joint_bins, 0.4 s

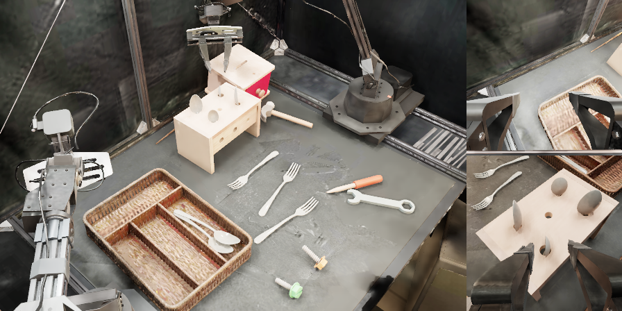R joints -67 26 -9 53 102 -118, 301 -162 194, -65 57 -50, 66 75 0, 31. L joints 53 -52 56 10 36 -9, 229 330 220, 66 -38 -65, -50 -87 0, 60. Camera -464 611 917, 49 -53 -69, -74 -67 0

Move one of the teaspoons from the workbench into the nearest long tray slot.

135 130 147 128 110 116 135 128 128 128 128 128 128 255
